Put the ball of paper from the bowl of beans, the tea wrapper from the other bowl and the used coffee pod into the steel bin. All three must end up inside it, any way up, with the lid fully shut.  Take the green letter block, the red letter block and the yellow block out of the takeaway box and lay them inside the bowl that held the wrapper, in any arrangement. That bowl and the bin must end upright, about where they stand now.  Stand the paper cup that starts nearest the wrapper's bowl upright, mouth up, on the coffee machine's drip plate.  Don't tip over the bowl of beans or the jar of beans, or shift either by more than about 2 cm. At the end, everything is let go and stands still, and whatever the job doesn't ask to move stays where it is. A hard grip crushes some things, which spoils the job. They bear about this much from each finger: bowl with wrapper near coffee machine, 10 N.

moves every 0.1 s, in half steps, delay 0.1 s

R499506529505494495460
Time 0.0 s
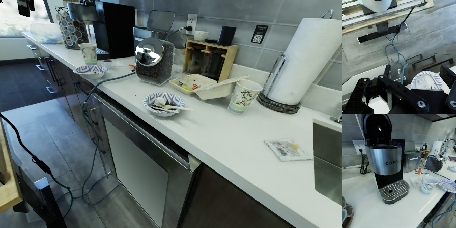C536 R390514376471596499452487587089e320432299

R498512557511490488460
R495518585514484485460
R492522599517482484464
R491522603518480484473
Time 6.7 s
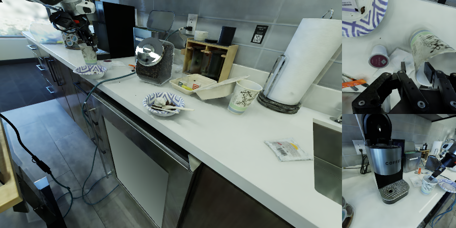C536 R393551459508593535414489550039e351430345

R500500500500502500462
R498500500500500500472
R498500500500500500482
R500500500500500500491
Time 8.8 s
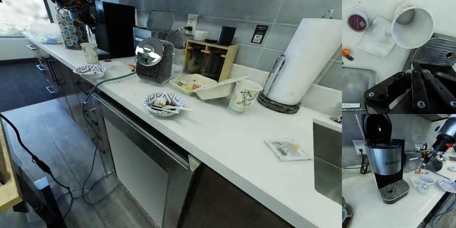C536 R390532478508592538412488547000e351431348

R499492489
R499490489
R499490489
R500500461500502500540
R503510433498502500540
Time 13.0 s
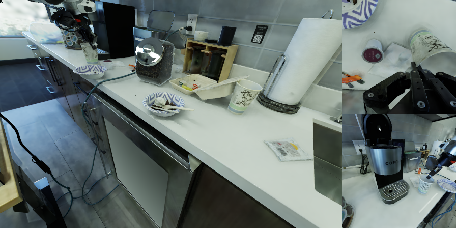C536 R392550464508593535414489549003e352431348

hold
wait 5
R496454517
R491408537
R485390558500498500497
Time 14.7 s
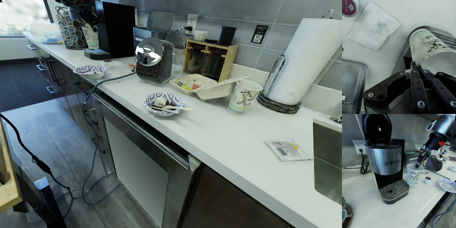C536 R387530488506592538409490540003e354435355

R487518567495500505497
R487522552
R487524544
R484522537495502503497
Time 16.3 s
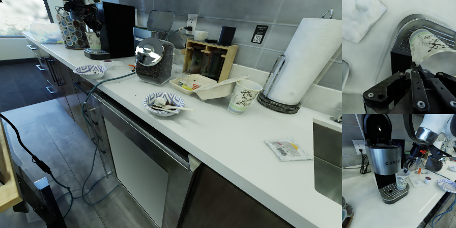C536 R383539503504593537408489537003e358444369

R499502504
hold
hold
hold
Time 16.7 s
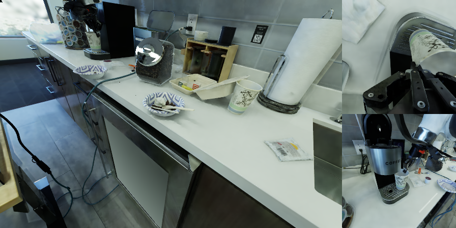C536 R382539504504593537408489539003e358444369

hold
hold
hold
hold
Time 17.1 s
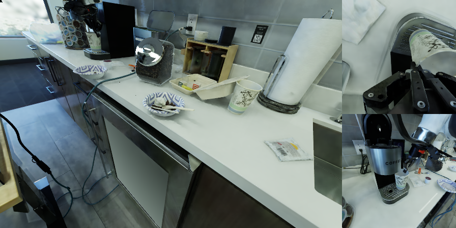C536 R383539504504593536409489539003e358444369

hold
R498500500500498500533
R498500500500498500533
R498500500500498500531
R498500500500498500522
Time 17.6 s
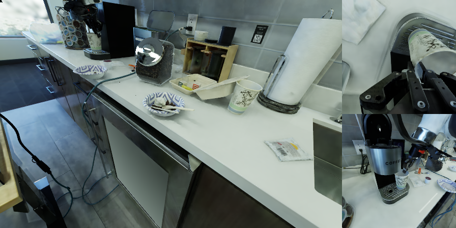C536 R383539504504593536409489539019e358444369

R498500500500498500513
hold
hold
hold
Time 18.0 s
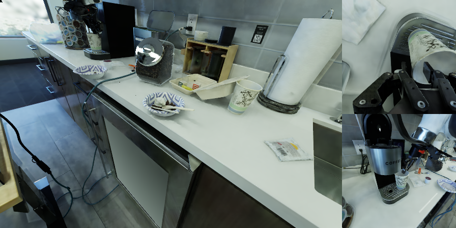C536 R383539504504593536409489539037e358444369

hold
hold
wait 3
R499458479
R500418461
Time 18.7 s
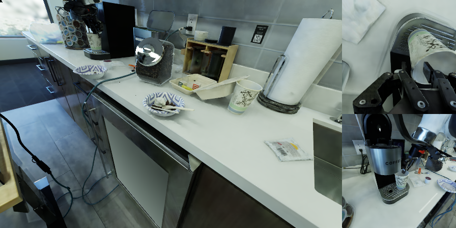C536 R382539504504593536408490538037e358444369

R505414441498504501500
R506426425495506503500
R511464406490508506500
R514498394488510507500
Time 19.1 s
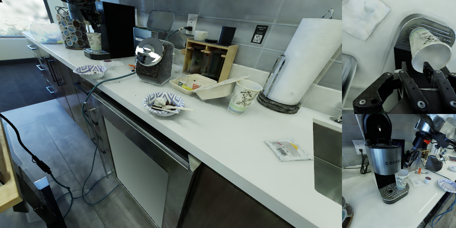C536 R384529499506594534409491539037e356440364

R518518387485512509500
R521524386485512509500
R521522386488514507500
R521518386488514507500
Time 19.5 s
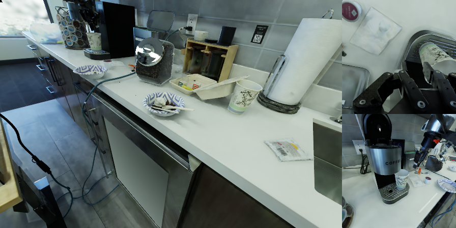C536 R388531486505596526411493544037e355436358

R519516383488514507500
R519514383488514507500
R519514383488514507500
R519514385488514505500
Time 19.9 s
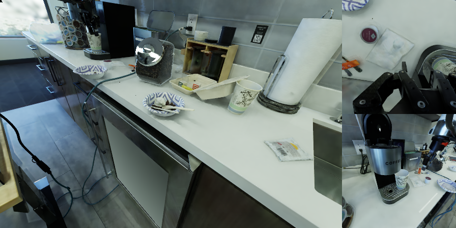C536 R392534472505598518414495550037e354433352

R519514385488514505500
R518516387488514507500
R518516387490514508500
R520518389490514506500
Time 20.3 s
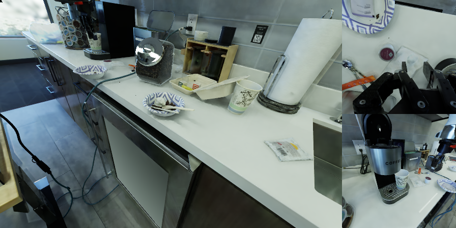C536 R396538458504599510417498555037e352431347

R517522391492514506500
R517524393492512506500
R514530394495510505500
R514532396495510505500
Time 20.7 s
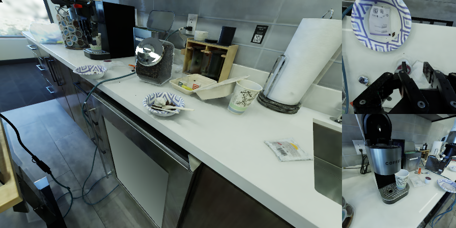C536 R401542444503600503420500560037e351429342

R513538400497508503500
R513538408500508502500
R509528432504506501500
R508526444506504500500
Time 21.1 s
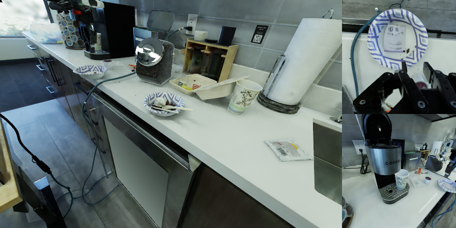C536 R403548430501600498422502562037e351429339

R507524454506502500500
R506524458506502500500
R507520463508504500500
R508514469509504498500
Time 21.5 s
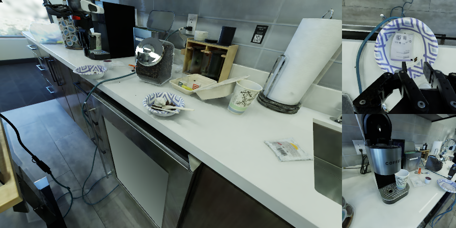C536 R404553424500600497422502562037e350428337

R507510473509504498500
R504508476509504498500
R503508478509502498500
R503508478509502498500
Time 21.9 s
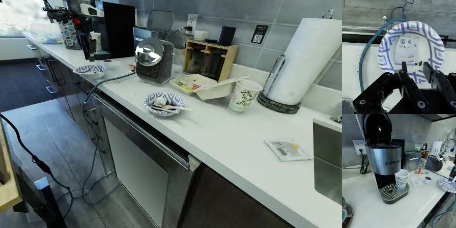C536 R405555421500600497422502562037e350428337

R503508478506502500500
R505504481506504500500
R503500486507504498500
R504498491509504498500
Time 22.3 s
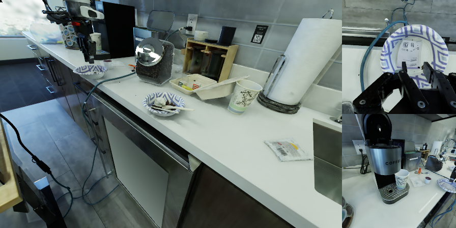C536 R405557419500600497422502562037e351428336

R502496492509504498500
R502496492509504498500
R502494492507504498500
R500494492506502500500
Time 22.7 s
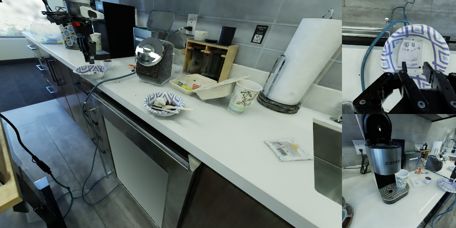C536 R406557419500600498422502562037e350428336

R497496495
R499498498
hold
hold
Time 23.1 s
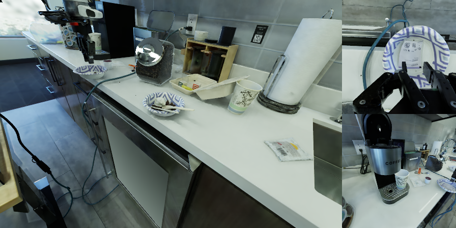C536 R406556418501600500422500563037e349427334

hold
hold
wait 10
R501500504
R501498504
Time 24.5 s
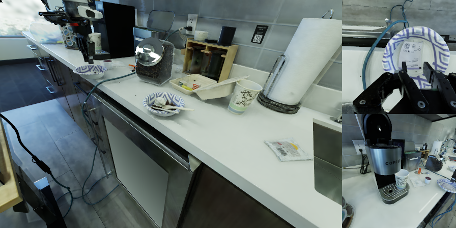C536 R406557418500600500422500563037e349427334

R501498504
hold
hold
hold
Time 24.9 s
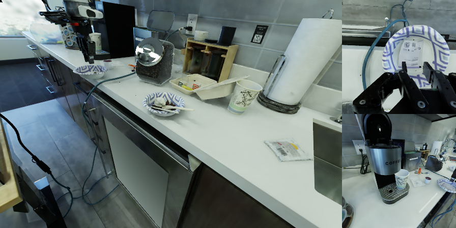C536 R406557418501600501422500563037e349428334

hold
hold
R499528504500500500524
R500552506500500500524
R502554507500500500521
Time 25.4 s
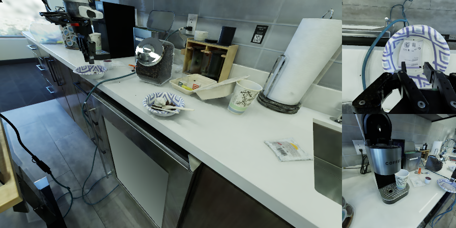C536 R406558418500600501422500563043e350428335

R501562504500500500512
R500558502
R500546502
R500538500
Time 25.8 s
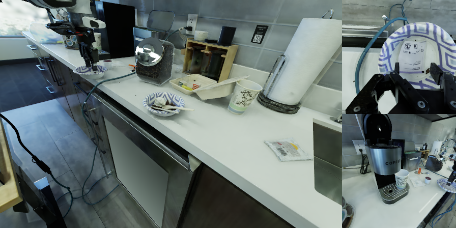C536 R406566419500600500422500563060e354429340

R499532498
R499522498
R499520498
R499518496
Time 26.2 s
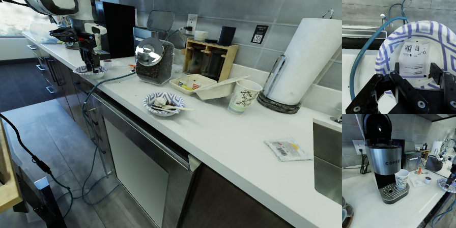C536 R406571420499600500422499563060e356431343

R499516496
R499518496
R499520496
R500520494
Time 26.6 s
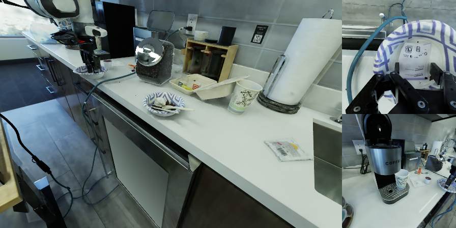C536 R406573420499600501422499563060e357431345

R500514494
R500510494
R500504494
R500504494
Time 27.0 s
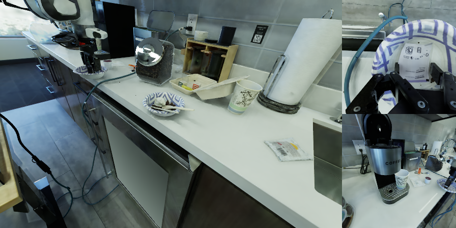C536 R406575420499600501422499563060e358432346

R500504494
R500504494
R500504494
R500504494
R500504494
R500504494
R500504494499500498460
R500504494499500498460
R498504493499500498460
R493508496499498498460
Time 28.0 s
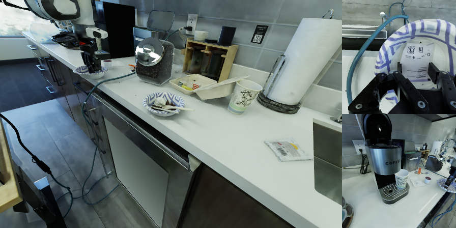C536 R407574420500600501423499563052e358432346

R493508496499498498460
R493508496499500498460
R493508496
R493508496
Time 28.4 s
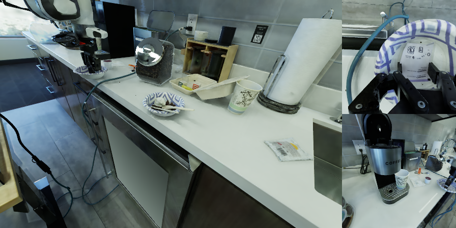C536 R407574420500600501422500563052e358432345

R493508496
R493508496
R493508496
R493508496
R493508496
R493508496
R493508496
R493508496
R493508496
R493508496
R498462501
R502416507501502496490
R520380528506502493490
R532352543509502490490
R544358554511504488490
R551376560511506488490
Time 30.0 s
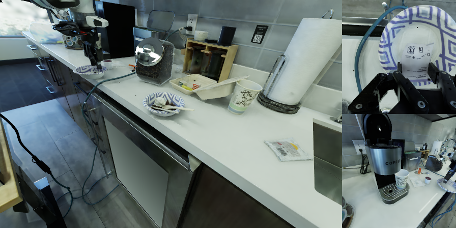C536 R411562425504600506422500563052e355430341

R554398563509506488490
R558412564509506490490
R562418565509508490490
R567422569509508488490
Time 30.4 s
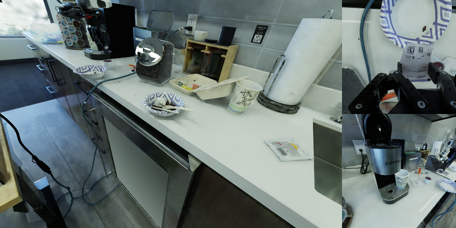C536 R419546436511598514423499563052e353429339

R571424570507508487490
R573426572507508487490
R574426574509508488490
R574426576509508488490
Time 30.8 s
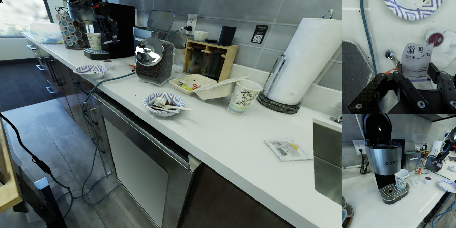C536 R428535446518596521424500565052e355430341

R575426577511508488490
R575426577511508488490
R577426579511508488490
R579424580512508486490
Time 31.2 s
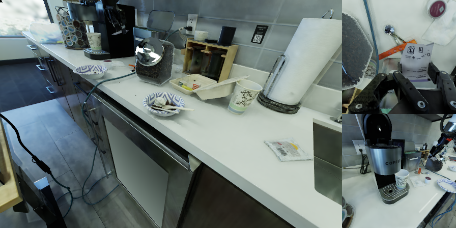C536 R437524457524593527425500566052e358431345

R578426582512508486490
R578426584512508486490
R576436583511508488490
R574444583511508490490
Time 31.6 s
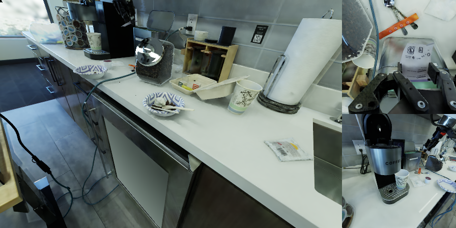C536 R447514468531589533426500568052e362434350

R558462564506506493490
R558472566503506495490
R559478570501506494490
R563492578500506498490
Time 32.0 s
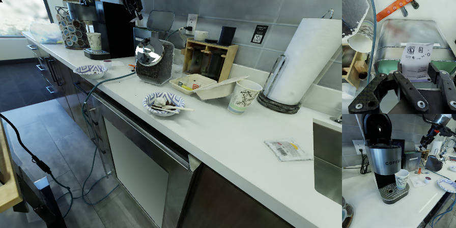C536 R455509477534586537427499568052e367439356

R566504583498506500490
R562526580495506503490
R559544577493504502490
R548562564491504504490
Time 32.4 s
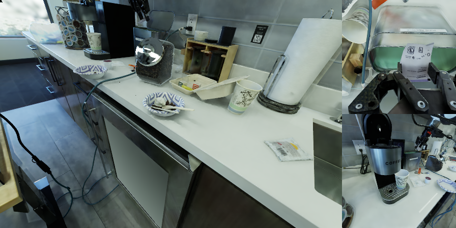C536 R463511487535586537428499569052e373447364

R538572553490504506490
R529574540490502506490
R523568531490502506490
R517562521492502506490
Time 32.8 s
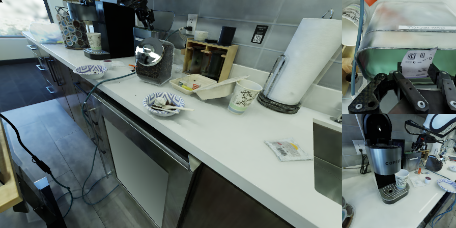C536 R468522493533588535428499569052e379458373

R513556516492502506490
R511540513493502504490
R508524510495502503490
R506514508495502503490
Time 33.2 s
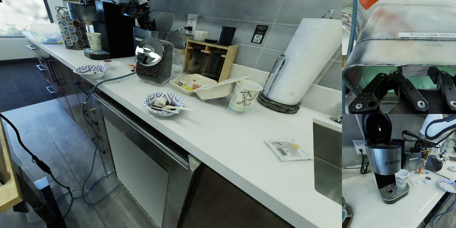C536 R470532495531590532428500570052e382464376

R504510507
R505508505495500503490
R503508505495500503490
R501502504
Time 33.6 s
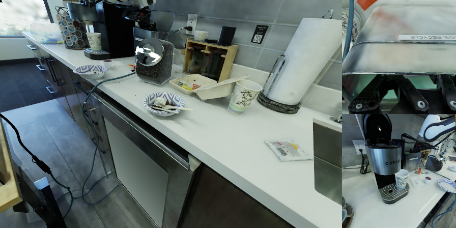C536 R471536496530590531428500570052e383467378

R501502504
R501502504
hold
R500496502
